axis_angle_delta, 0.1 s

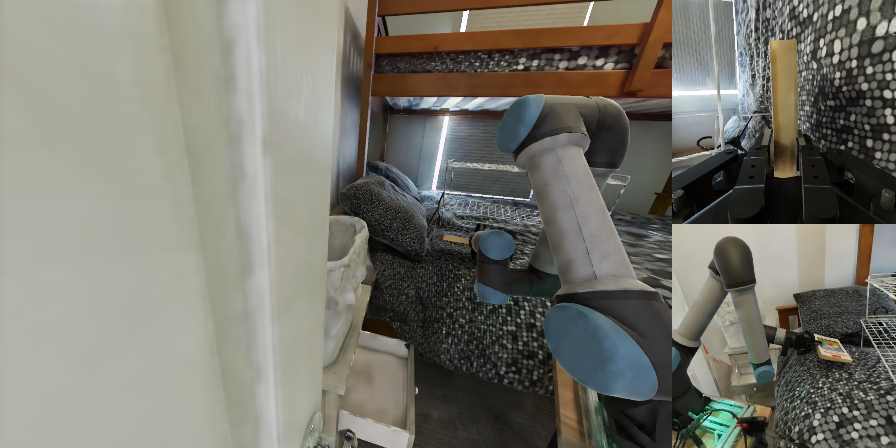R 389 -421 103, 30 -89 -35, -12 33 -94, 19. Camera 260 558 456, 59 -73 -34, -77 -63 4

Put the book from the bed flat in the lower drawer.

position: 0.0 0.1 1.1; rotation: -0.69 -0.72 -0.05 0.6; gripper: 0.0
